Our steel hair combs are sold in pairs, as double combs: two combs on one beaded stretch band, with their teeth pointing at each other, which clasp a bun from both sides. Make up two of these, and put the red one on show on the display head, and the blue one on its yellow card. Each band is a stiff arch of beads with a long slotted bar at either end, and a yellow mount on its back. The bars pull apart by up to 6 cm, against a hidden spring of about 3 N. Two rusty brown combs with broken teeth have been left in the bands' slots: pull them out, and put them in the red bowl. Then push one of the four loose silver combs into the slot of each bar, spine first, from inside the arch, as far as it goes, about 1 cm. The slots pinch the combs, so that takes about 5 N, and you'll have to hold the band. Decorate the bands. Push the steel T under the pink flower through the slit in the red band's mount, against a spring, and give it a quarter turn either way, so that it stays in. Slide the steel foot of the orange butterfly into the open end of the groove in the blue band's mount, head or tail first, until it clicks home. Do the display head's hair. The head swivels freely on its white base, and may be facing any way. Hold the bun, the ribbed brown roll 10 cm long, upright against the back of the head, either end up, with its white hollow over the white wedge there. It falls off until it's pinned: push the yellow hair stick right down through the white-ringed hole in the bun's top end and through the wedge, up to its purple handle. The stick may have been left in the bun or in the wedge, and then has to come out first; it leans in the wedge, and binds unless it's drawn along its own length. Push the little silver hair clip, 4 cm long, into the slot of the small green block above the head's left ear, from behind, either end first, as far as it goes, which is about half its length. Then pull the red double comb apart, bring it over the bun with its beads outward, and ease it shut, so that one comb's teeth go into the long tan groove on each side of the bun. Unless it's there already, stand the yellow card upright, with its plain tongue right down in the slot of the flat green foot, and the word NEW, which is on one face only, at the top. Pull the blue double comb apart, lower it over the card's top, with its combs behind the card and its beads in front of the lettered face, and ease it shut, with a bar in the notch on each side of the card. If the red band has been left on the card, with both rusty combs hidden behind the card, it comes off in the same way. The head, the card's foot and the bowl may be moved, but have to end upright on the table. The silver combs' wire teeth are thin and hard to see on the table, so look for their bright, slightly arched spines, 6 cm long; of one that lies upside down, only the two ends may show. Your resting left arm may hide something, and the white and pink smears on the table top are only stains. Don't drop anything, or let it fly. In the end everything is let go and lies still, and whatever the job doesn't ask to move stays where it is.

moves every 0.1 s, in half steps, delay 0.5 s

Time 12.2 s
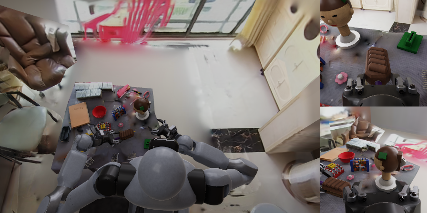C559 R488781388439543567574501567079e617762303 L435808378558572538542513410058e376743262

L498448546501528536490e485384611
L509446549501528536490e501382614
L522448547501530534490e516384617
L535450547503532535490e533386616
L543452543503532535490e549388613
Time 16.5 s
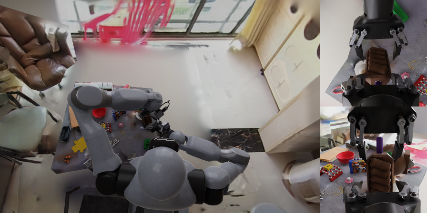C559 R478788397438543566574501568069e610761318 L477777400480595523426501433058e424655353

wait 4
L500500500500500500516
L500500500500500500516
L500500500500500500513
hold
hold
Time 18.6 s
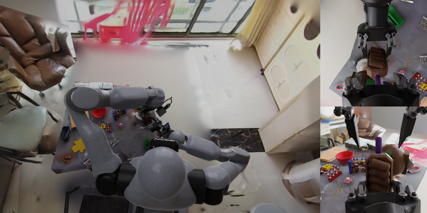C559 R478788398439543566574501567058e610760318 L480762398481596521425500433073e423649348

L485512571490488491468
L483520572490488491484e521526532
L489512545496494494500e520508515
L488518544497494497500
L489532551494492494500
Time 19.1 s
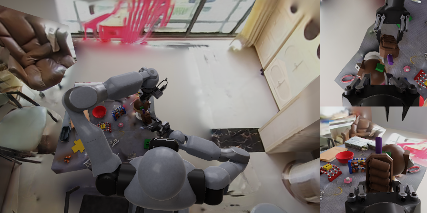C559 R478788398439543566574501567058e610760318 L478754415489598514432503427016e422651349

L486538556492490493500
L489524534495494496500
L494522525497496497500
L495526522497496497500
L493528521497496497500e518516514
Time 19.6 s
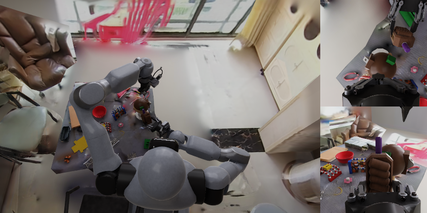C559 R478788398439543566574501567058e610760318 L476759429495600507437502422000e426657355

L496522518e520510511
L492516516498498499500
L494516513
L494514511
L498512508498498499500
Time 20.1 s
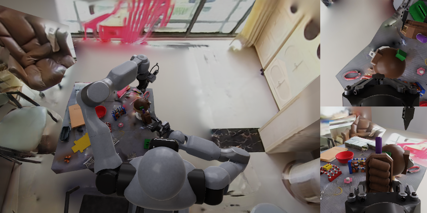C559 R478788398439543566574501567058e610760318 L475766436499600503441502419000e428664361

L496512507
L496512507
L498508506
L499506502
L498502499
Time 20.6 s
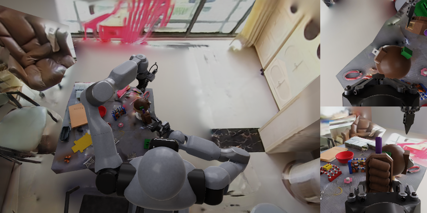C559 R478788398439543566574501567058e610760318 L474769439500600502442502418000e430667363

hold
hold
hold
hold
hold
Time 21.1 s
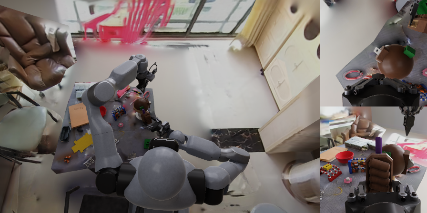C559 R478788398439543566574501567058e611761317 L474771440501600502443502418000e431669364

R513508506506506506490 L498532499
R523518512515512511490 L499562497
R523530506508510507490 L498556493
R523530507508510507490 L500546494
R532520519517516512490 L504544499
R537538514517518512490 L512534489
R535538514517516512490 L522512484
R522528509508508507490 L533500477
R508518502 L538498466
L525498476e494500498
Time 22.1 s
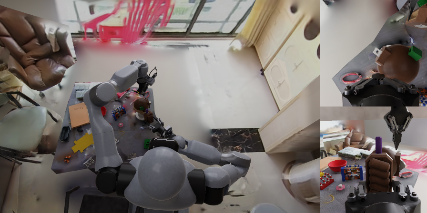C559 R484790402443526578581501559058e612763311 L474783440501600502443502418000e432672366

L517500474e488502498
L512500470
L515500467
L506500481
L502500486
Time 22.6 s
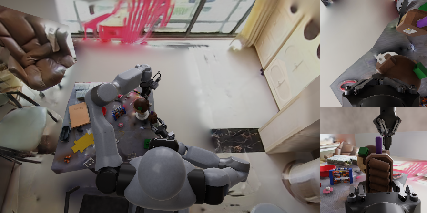C559 R488796403447517583584501554058e611767306 L480785435500600502442501418000e432672366

L501498485
L499498483
L499498491
L499498491e487506500
L499498489e485506499
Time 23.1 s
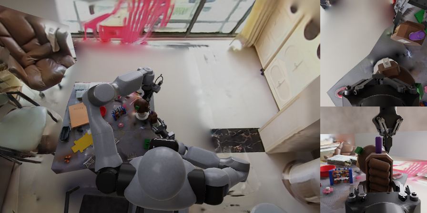C559 R488796403447517583584501554058e611767306 L482785429500600502442501418000e430671365

L501502484
L501502485
L500500494
hold
hold
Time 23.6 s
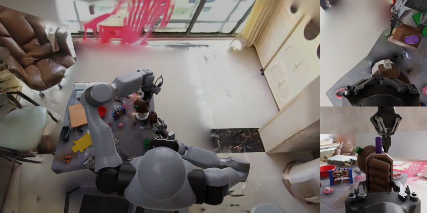C559 R488795403447517583584501554058e611766306 L482784426500600502443502418000e428670364

hold
L499476508
L501454515
L504428512503504499526
L506416500505510497526
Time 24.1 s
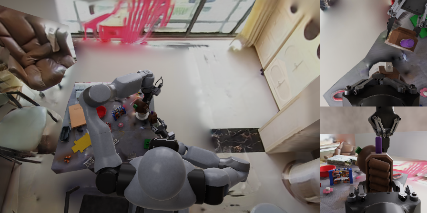C559 R488795403447517583584501554058e611766306 L482785424500600501442501418000e427669363

L506426487510522495520
L505446478515532494505
L506458470514536496500
L506462468516536497500
L507468471516534497500
L506472468515534499500
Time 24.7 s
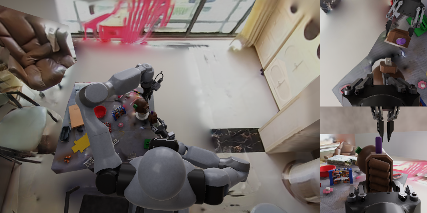C559 R488795403447517583584501554058e611766306 L482769425502600505436505424025e423664359

L506480468517534499500
L506486468518532502500
L504492468518532504500
L504494468518534504500
L504496468518532504500
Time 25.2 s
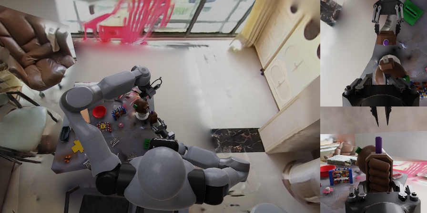C559 R488795403447517583584501554058e611766306 L483760419508598519416517449025e413657349

L505498466518532504500
L504500468518532504500
L502504467518532504500
L502508467517532506500
L503510465517532506500
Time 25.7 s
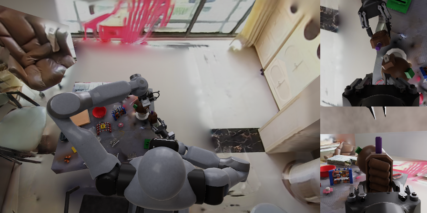C559 R488795403447517583584501554058e611766306 L484757413513593533404521480025e404654341

L504514468519530506500
L502518467518530508500
L504522468516528508500
L503522472515522507500
L501520477511516506500
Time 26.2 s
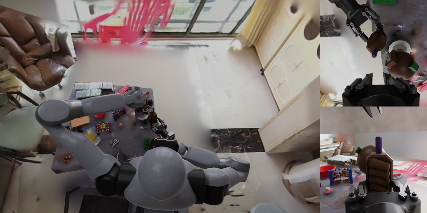C559 R488795403447517583584501554058e611766306 L485757407521587545402517513025e396656335

L500518481509514505500
L501516485508512502500
L501516485506510502500
L500516487505508504500
L501516485505508504500
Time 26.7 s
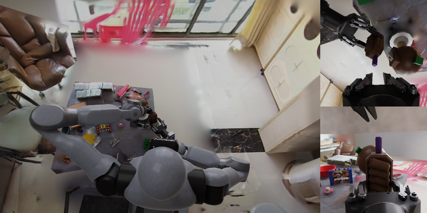C559 R488795403447517583584501554058e611766306 L486760401527581553407508535025e391658332

L500514487505508504500
L499510491
L499506496
hold
hold
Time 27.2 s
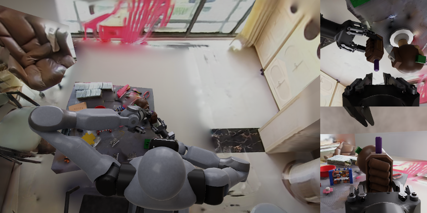C559 R488795403447517583584501554058e611766306 L487763399530577557411501545025e390660331

L505518510
L509528518496502499500
L508530520
L504522520
L504518514
L504514512
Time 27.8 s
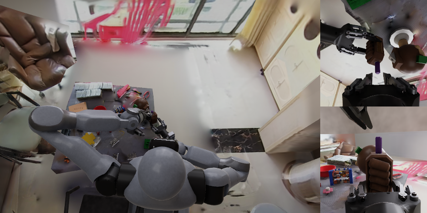C559 R488795403447517583584501554058e611766306 L487765398530576557412500547025e390661333

L505512510
L505512510
L503510509
L504510508
L504508508
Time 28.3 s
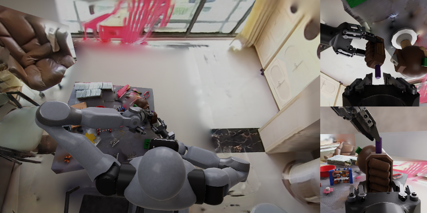C559 R488795403447517583584501554058e611766306 L489771402531577555412501548025e393662338

L503504505498500499480
L501500503498500499480
L499500502500500500488
L500500500500500500492
L500500500500500500492
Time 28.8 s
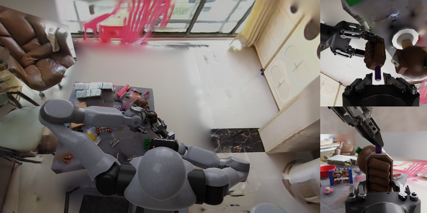C559 R488795403447517583584501554058e611766306 L490773404531577555412501548025e395663340

L500500500500500500492
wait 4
L500492500500500500507
L500482500
L501470503
L501462503
L501454503
L501450503
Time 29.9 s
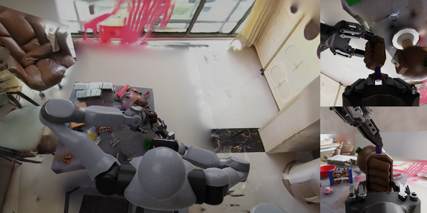C559 R488795403447517583584501554058e611766306 L490773404531578555412501548014e395662340

L501448503
L501448503
L501448504
L500448506
L500446506
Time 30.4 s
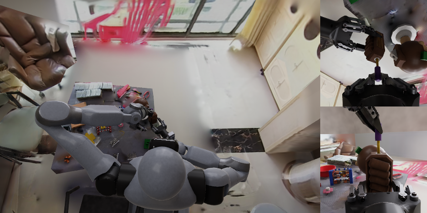C559 R488795403447517583584501554058e611766306 L489764404531578554412502548015e393660335

L502446507
L502446507
L500448506
L498446506
L498446506
